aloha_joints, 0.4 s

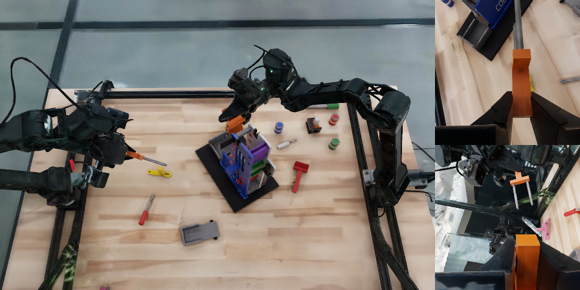R joints -38 116 67 46 -74 77, 152 2 231, -58 81 -1, 14 9 -99, 12. L joints 14 49 52 -58 0 41, 57 241 221, 14 -57 -81, -87 32 -38, 13. Camera -310 11 1041, 43 1 -90, 0 -100 -1
[0.250, 0.854, 0.908, -1.012, 0.004, 0.710, 0.16, -0.659, 2.027, 1.170, 0.799, -1.286, 1.352, 0.15]

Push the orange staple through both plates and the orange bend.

[0.250, 0.854, 0.908, -1.012, 0.004, 0.710, 0.00, -0.646, 2.006, 1.132, 0.837, -1.268, 1.371, 0.00]
